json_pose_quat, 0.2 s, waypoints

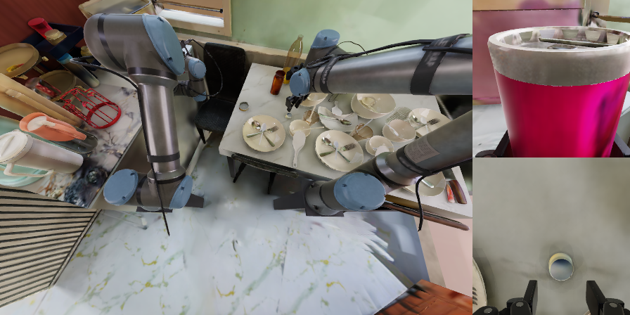R 466 -290 78, -1 -1 -100, 50 -87 1, 49. L 778 394 142, 74 62 -27, 64 -77 1, 81. Camera -70 3 648, 38 2 -92, 2 -100 -1
{"right": {"position": [0.466, -0.290, 0.078], "rotation": [0.005, 0.966, 0.259, -0.007], "gripper": 0.049}, "left": {"position": [0.778, 0.394, 0.142], "rotation": [0.203, -0.747, -0.276, -0.570], "gripper": 0.081}}

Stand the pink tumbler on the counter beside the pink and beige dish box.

{"right": {"rotation": [0.004, 0.966, 0.259, -0.007]}, "left": {"position": [0.780, 0.410, 0.144], "rotation": [0.216, -0.737, -0.297, -0.567], "gripper": 0.067}}
